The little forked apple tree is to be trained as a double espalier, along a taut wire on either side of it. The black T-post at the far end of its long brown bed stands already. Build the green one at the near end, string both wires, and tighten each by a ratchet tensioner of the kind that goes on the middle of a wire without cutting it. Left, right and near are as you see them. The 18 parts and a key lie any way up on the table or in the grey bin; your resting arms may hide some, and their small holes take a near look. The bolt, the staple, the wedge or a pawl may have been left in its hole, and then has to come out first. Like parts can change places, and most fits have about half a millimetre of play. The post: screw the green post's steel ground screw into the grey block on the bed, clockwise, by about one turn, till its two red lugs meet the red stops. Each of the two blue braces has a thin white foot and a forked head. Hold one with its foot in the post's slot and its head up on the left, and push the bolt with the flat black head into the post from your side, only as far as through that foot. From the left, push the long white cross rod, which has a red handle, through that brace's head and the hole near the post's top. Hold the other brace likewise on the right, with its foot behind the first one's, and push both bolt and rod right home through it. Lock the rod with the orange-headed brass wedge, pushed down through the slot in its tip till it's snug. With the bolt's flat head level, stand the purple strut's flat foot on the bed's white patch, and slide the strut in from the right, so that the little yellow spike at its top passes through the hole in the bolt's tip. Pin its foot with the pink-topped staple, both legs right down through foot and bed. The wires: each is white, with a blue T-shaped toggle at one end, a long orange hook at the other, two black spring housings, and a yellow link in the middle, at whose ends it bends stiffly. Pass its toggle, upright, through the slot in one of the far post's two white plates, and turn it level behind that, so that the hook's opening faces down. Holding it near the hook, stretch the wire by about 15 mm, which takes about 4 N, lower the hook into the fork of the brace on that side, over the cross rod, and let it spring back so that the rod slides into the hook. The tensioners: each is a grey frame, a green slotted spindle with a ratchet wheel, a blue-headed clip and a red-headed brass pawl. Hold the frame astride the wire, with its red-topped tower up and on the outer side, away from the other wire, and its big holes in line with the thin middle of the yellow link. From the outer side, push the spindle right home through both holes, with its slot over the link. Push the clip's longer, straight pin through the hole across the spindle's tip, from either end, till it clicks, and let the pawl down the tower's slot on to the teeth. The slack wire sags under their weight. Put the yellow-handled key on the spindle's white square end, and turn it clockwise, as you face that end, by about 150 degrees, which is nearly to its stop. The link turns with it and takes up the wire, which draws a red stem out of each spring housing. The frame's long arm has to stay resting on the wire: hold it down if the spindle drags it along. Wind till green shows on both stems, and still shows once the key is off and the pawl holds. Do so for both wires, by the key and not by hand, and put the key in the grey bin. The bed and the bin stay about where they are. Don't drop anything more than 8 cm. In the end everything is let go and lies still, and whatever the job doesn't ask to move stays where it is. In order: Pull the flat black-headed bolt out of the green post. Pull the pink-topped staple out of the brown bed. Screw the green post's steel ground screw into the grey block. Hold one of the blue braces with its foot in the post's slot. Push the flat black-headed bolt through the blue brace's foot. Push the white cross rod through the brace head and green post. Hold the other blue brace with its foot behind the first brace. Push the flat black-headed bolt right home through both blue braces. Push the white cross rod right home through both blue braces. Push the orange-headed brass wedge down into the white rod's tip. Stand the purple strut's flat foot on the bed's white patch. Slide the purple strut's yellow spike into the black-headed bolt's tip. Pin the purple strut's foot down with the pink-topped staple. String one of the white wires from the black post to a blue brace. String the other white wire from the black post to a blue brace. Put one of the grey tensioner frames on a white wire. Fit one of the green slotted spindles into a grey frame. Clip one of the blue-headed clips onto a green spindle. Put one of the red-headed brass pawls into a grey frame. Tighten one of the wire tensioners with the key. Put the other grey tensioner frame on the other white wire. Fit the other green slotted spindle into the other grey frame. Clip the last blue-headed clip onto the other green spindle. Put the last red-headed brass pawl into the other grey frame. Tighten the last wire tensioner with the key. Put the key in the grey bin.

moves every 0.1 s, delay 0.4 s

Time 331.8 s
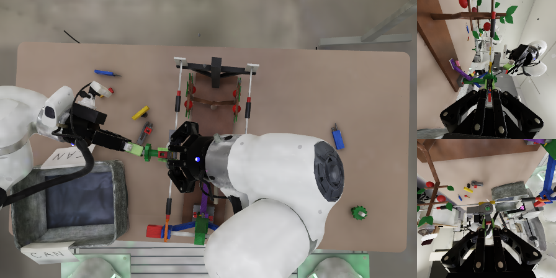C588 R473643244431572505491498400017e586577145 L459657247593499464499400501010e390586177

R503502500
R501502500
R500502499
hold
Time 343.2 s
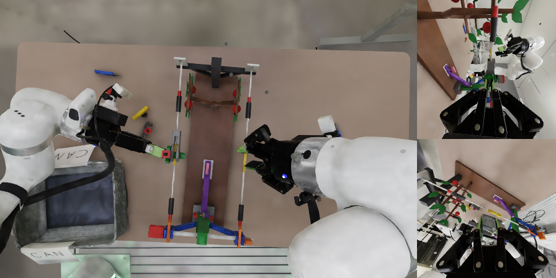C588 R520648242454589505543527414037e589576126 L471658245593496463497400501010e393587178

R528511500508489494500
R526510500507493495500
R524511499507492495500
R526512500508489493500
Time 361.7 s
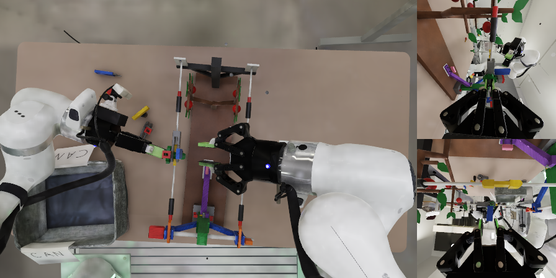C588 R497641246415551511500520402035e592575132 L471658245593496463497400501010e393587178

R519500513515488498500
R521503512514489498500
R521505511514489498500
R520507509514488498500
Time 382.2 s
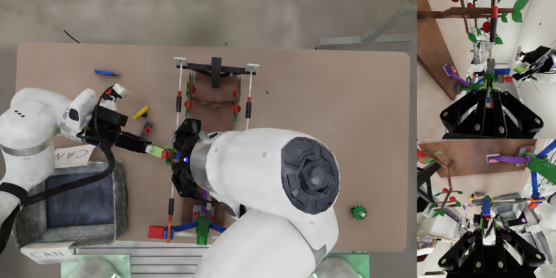C588 R479636244450587503491498400029e586577148 L471658245593496463497400501010e393587178

R500496510503482496500
R499496510504483495500
R499494508504483495500
R499495508504482495500
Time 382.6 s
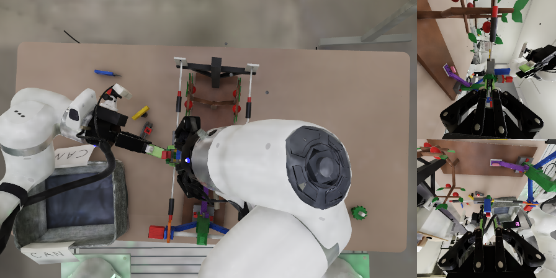C588 R481633245453588498509503400029e586578151 L471658245593496463497400501010e393587178

R499497509504482495500
R498499510504482495500
R498499509503483496500
R497501509503483496500
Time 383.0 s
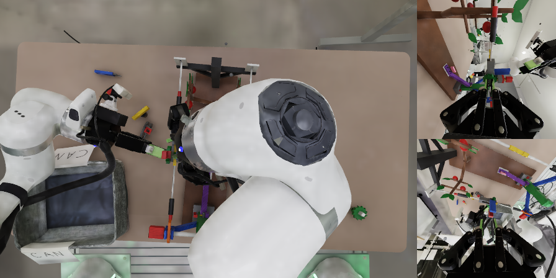C588 R481632248462592493535507406029e583581161 L471658245593496463496400501010e393587178

R498503508504482495500
R496506505504482495500
R496506504504483496500
R498508503504483496500
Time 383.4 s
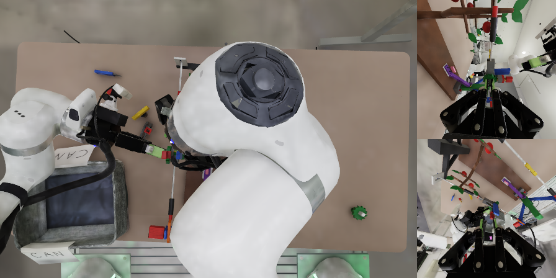C588 R481632252470595489558509419029e579586170 L471658245593496463496400501010e393587178

R498508502504482495500
R497508500504482495500
R497508501504483496500
R499508501504483496500
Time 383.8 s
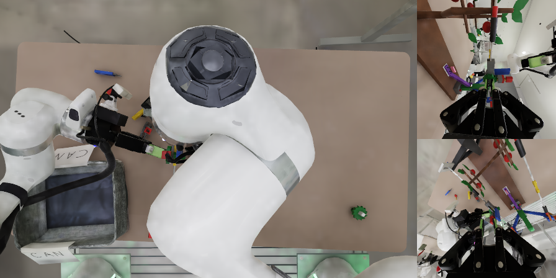C588 R481635254480597489578509438029e575591176 L471658245593496463496400501010e393587178

R499508501504483495500
R497509501504483495500
R497509501504482496500
R499510501503486497500
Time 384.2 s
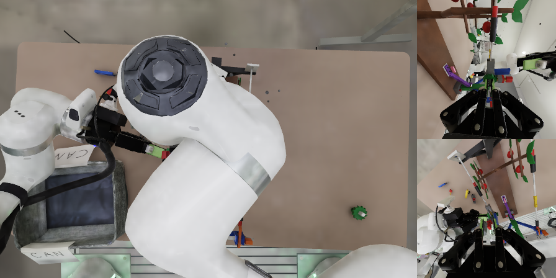C588 R480639254489599491592506461029e571595178 L471658245593496463496400501010e393587178

R500509501502490497500
R499509500502492498500
R498506501501495499500
R499506500
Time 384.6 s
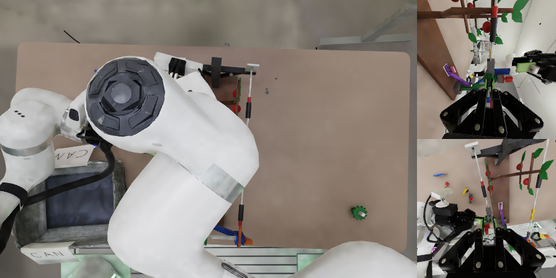C588 R479642254498600496599502484029e568596179 L471658245593496463496400501010e393587178

R501506500
R500508500
R500507500
R500503499
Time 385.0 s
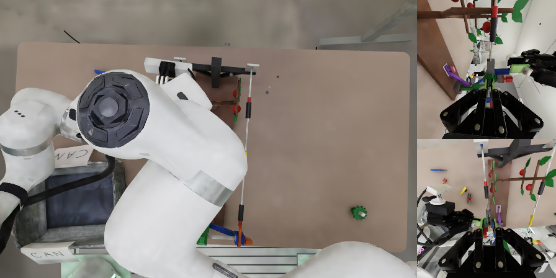C588 R479645254500600497600499491029e567597179 L471658245593496463497400501010e393587178

hold
hold
hold
hold
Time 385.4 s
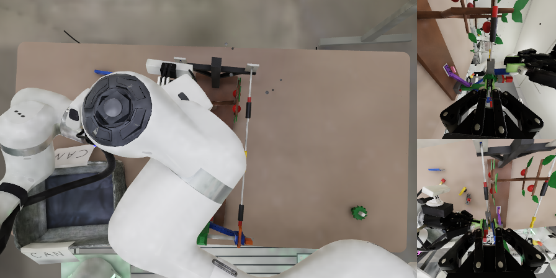C588 R479648254501600497600499491029e568596179 L471658245593496463497400501010e393587178

hold
hold
hold
R499508500
R500515500
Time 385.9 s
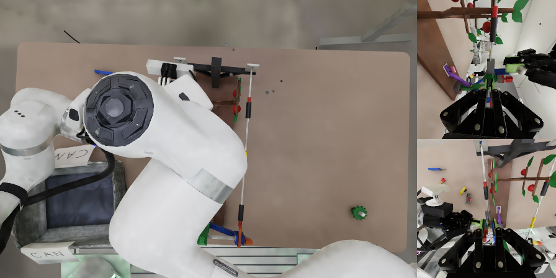C588 R479648254500600497600500491029e568596179 L471658245593496463497400501010e393587178

R500514500
R501509500
R500506499
R500510500
R500510501
R501507501
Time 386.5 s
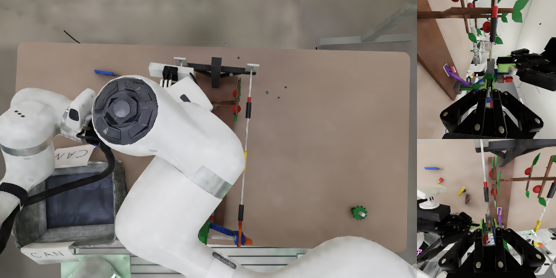C588 R479653254500600497600500492029e569596178 L471658245593496463497400501010e393587178

R500503500
R500504499
R500505500
R500505500
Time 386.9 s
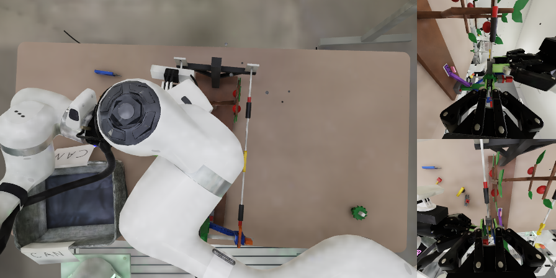C588 R479656254500600497600500492029e569595178 L471658245593496463497400501010e393587178

R501502501501500500471
R500500500501500500471
R501500500500500500474
R500500500500500500482
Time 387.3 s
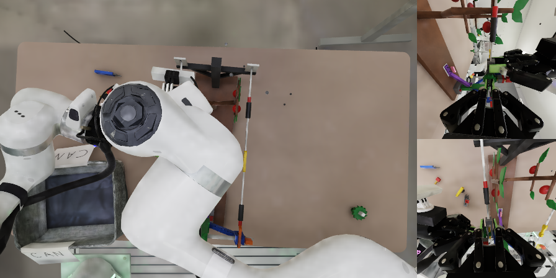C588 R479658254500600497600500492029e569595178 L471658245593496463497400501010e393587178

R500500500500500500482
R500500500500500500482
hold
hold
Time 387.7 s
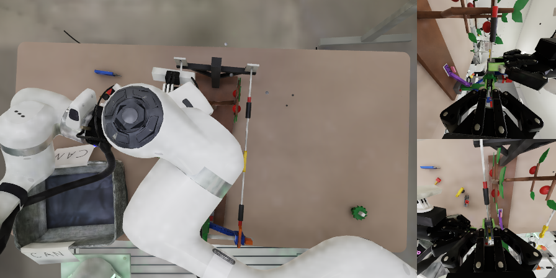C588 R479658254500600497600500492018e570594178 L471658245593497463497400501010e393587178

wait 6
L500500500500501500514
L500500500500501500513
L500500500500501500513
L499501500500500500505
hold
hold
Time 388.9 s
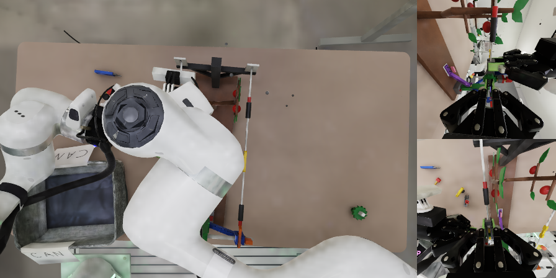C588 R479658254500600497600500492018e570594178 L471658245593496463496400501020e393587178

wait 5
L494500503
L487501505
L479501507
L477500508
L483500507
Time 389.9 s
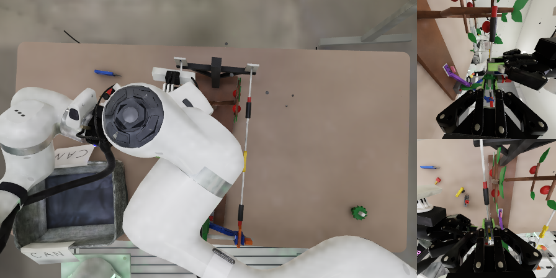C588 R479658254500600497600500492018e570594178 L470658246593496463496400501023e392587179

L489500505501500501500
L492504505506500505500
L491507507511500510500
L491508507513500513500
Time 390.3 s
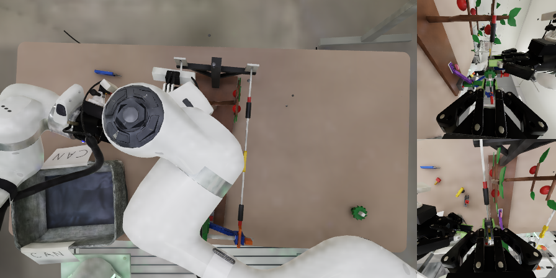C588 R479658254500600497600500492018e570594178 L462659249593496463496400500023e390588180

L493508507514500512500
L493511507514500512500
L492512508513500512500
L492510508513499512500
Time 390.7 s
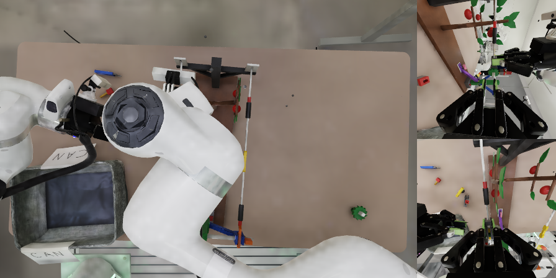C588 R479658254500600497600500492018e570594178 L458661252592512464507401487023e390587178

L493510508514499512500
L494511507514500512500
L494511506514500512500
L493512507513499512500
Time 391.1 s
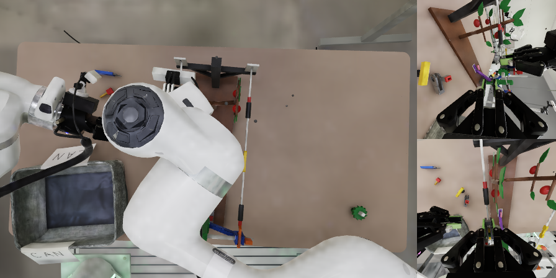C588 R479658254500600497600500492018e570594178 L454666256588537470525410464023e392583172

L493511507513499512500
L493511507514500512500
L494511508514500513500
L493512507514499513500
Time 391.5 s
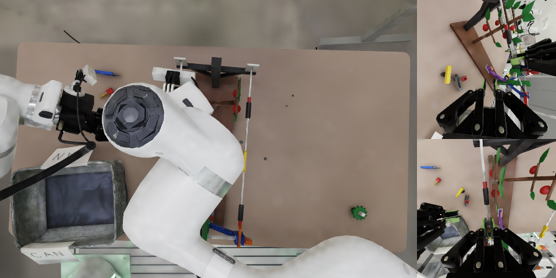C588 R479658254500600497600500492018e570594178 L452671259581554478538423449023e394581166

L494510507514499512500
L493511507514499511500
L493512508514500512500
L493512508514499512500
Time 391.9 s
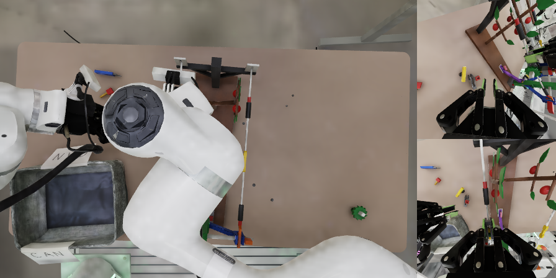C588 R479658254500600497600500492018e570594178 L449675263570571491549443434023e397579160

L494510507514499512500
L494511507514499512500
L494511507514499512500
L497511507511499509500
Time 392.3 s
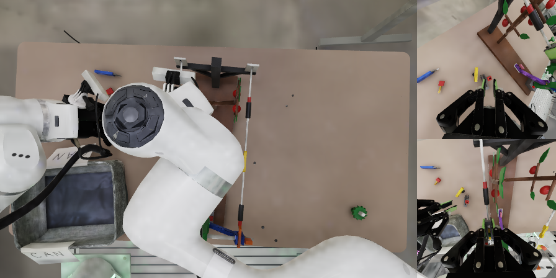C588 R479658254500600497600500492018e570594178 L446680267557582508557467424023e399577153

L499510505507499506500
L499507505504500504500
L499506505504500504500
L501507504502500502500
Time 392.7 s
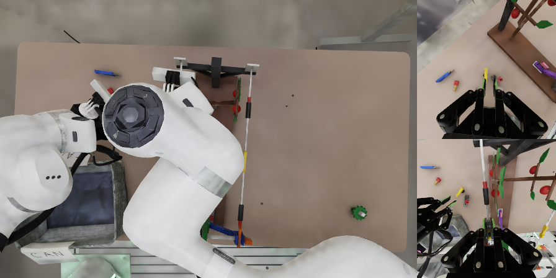C588 R479658254500600497600500492018e570594178 L444685270544586525560492421023e401577150

L503506503
L503506504
L502503504
L502502501
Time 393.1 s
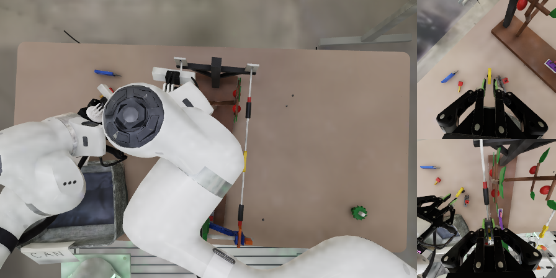C588 R479658254500600497600500492018e570594178 L444688271540587529560499420023e401577152

L502499501
hold
hold
hold
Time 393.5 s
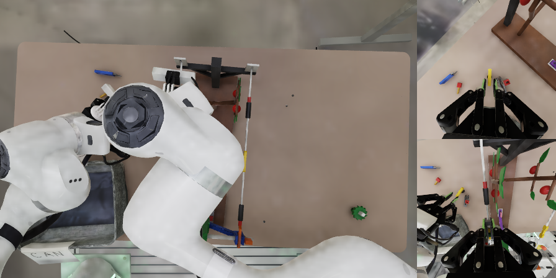C588 R479658254500600497600500492018e570594178 L445690272540587529560499420023e401577153

hold
hold
hold
hold
L503507503
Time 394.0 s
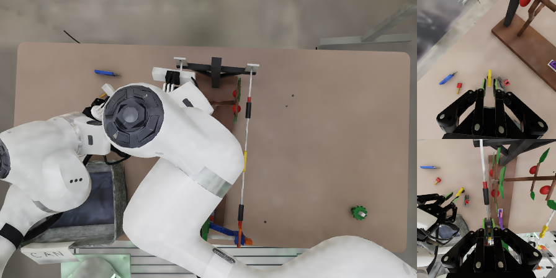C588 R479658254500600497600500492018e570594178 L445690272540587529560499420023e401578154

L506514506501501500500
L508520508
L508520508
L506513506
L505508505
L502503502500501499477
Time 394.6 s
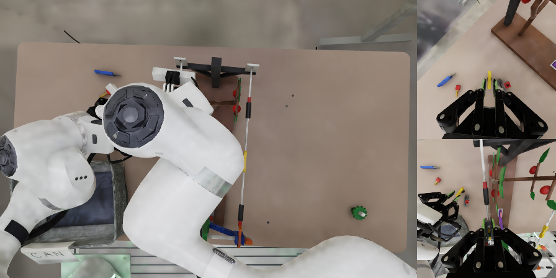C588 R479658254500600497600500492018e570594178 L447695274540587529560499420023e402579157

L501501501500501500477
L500500500499500500480
L500500500499500500489
L500500500500500500490
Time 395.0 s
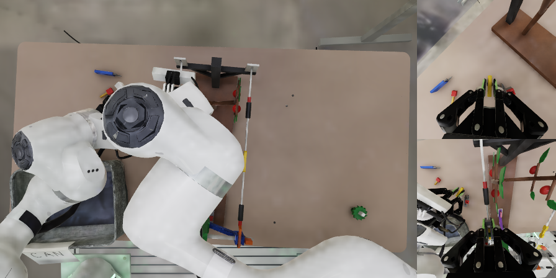C588 R479658254500600497600500492018e570594178 L449699275541586529559499420020e402580163

L499500500500500500490
hold
hold
hold
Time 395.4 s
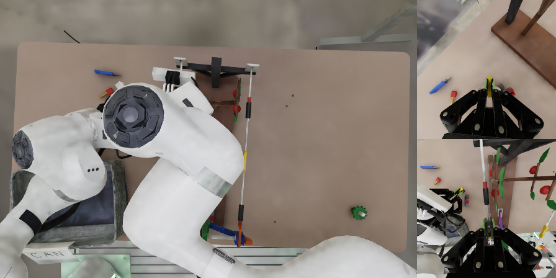C588 R479658254500600497600500492018e570594178 L449699275541587529559499419010e402580163

hold
L500496500
L500491500
L500484500
L500480499
L500480499
L500481499
L499489500
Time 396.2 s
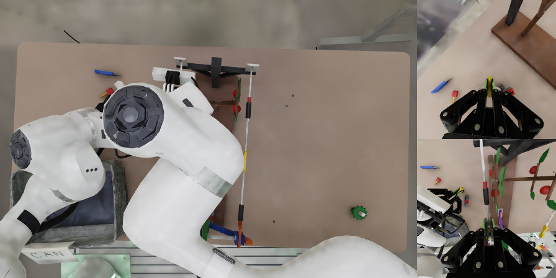C588 R479658254500600497600500492018e570594178 L449695276541586529559499420011e402579161

L499497500
hold
hold
hold
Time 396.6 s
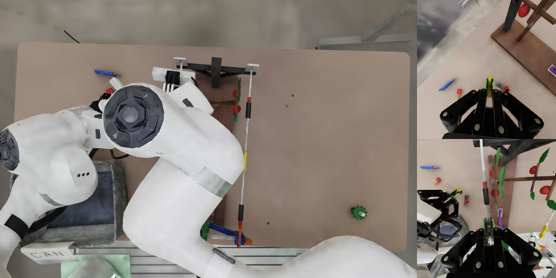C588 R479658254500600497600500492018e570594178 L449688276541586529559499419011e402578157

hold
L500498499497497498490
L500497497493493495490
L500496496490490493490
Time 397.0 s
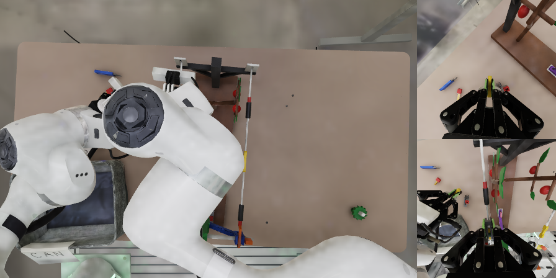C588 R479658254500600497600500492018e570594178 L449689276541587529559499420011e401578157

L499495496489489493490
L500495495488489493490
L500494495487488493490
L500494495487488493490
L500495495487488493490
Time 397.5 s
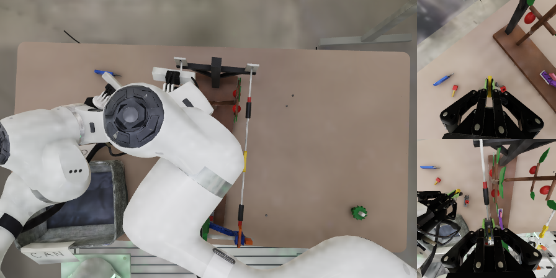C588 R479658254500600497600500492018e570594178 L449688274544587523569484430011e401578157

L501495495486488493490
L500495496486488493490
L501495496486489494490
L501495496487489494490
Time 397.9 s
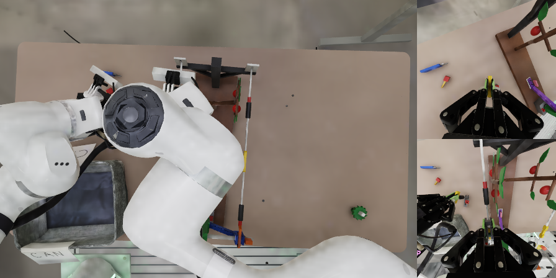C588 R479658254500600497600500492018e570594178 L449686272549586515578465449011e400578157

L501495496486488494490
L500494496486488494490
L500495496486489495490
L501494496486489495490
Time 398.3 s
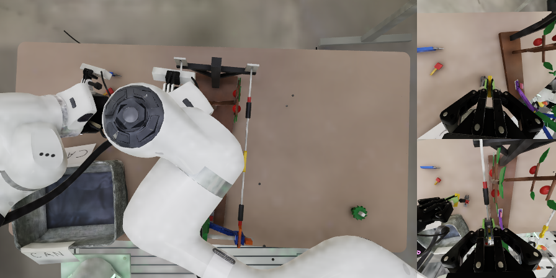C588 R479658254500600497600500492018e570594178 L449684270554584507582450472011e399579159

L501495495485489495490
L501494496485489495490
L501494496485489496490
L501494496485489496490
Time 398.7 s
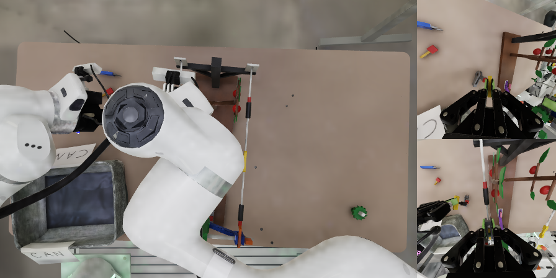C588 R479658254500600497600500492018e570594178 L449682268560580498580440502011e398579161

L501494495484490496490
L500494496484490496490
L500494497484490497490
L501494496485490497490
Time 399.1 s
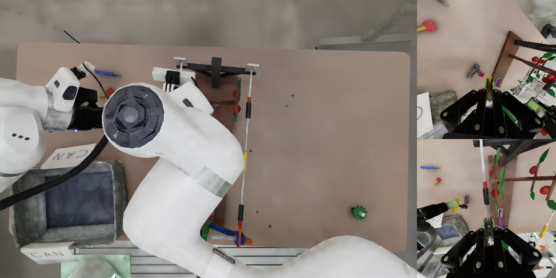C588 R479658254500600497600500492018e570594178 L449680266564577492576440525011e397580163

L501494495484490497490
L501494496484490497490
L500494496484491497490
L501493496483491498490
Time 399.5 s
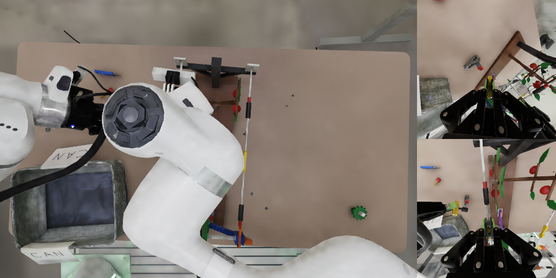C588 R479658254500600497600500492018e570594178 L448678264568572485568446550011e396581166

L501493496483491498490
L501493497483491498490
L500494496483492498490
L500494496483492499490
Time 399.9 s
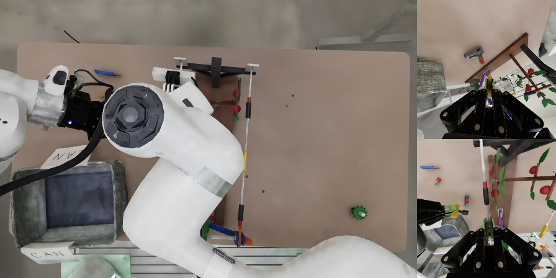C588 R479658254500600497600500492018e570594178 L448676261573565477556462573011e394582168

L501493496483492499490
L501492495483493499490
L500493496482493499490
L500493497482493499490
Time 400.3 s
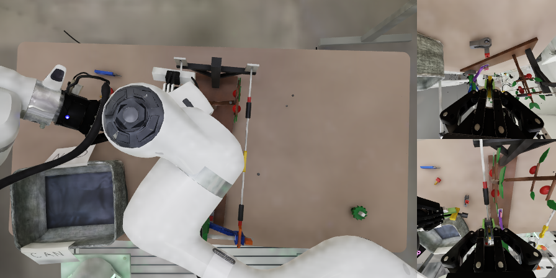C588 R479658254500600497600500492018e570594178 L448674260576558471546483587011e393583171

L501493496482494500490
L501493495482494500490
L500493497482494500490
L500493497482494500490
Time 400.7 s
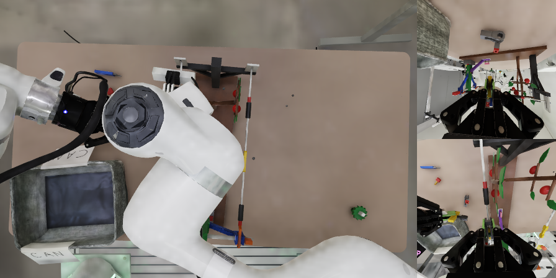C588 R479658254500600497600500492018e570594178 L448672257579550465536508593010e392585174

L500493496482495501490
L501492496482496501490
L501492496482496501490
L500493496482496501490
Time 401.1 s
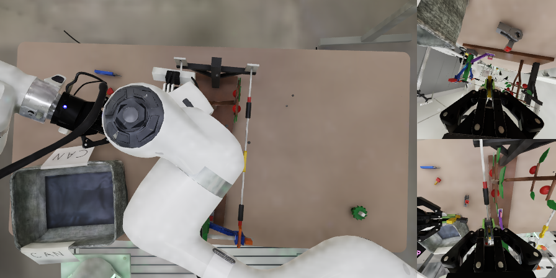C588 R479658254500600497600500492018e570594178 L448670255581542460527534590010e390586177

L500493496482496501490
L501492496481497501490
L501493496481498502490
L500493496481498502490e503506509
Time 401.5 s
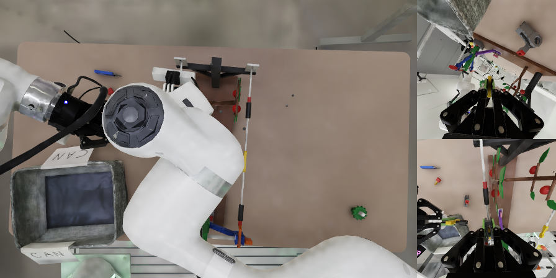C588 R479658254500600497600500492018e570594178 L448667254583534455521555581010e389588180

L500492496482498502490
L501492496482499502490
L502493497481500503490
L501492497481500503490
